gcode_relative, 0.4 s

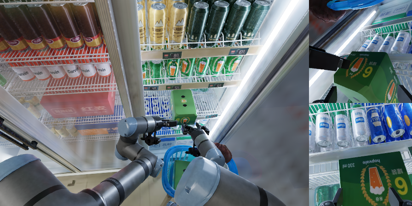R 532 -210 74, 84 11 -53, -4 99 15, 69. L 518 -86 124, 44 -65 -62, 41 76 -51, 87. Camera 73 2 890, 60 0 -80, -1 -100 0

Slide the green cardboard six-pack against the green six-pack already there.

T1 G91 G1 X-0.4 Y6.9 Z-10.9 A-2.3 B-0.8 C0.6 S69.6
T2 G91 G1 X-6.4 Y3.9 Z-2.3 A0.5 B0.3 C-1.1 S87.4
